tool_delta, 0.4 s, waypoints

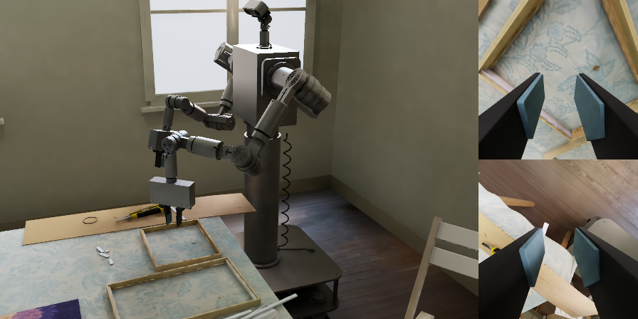R -344 753 2005, -17 96 -23, 55 28 79, 31. L -229 785 1527, 1 100 0, 94 -1 -35, 31. Base. Camera 864, 0 34 94, 100 0 0

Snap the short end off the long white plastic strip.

R419490511493477538499 L586458499500500452499 B500500500
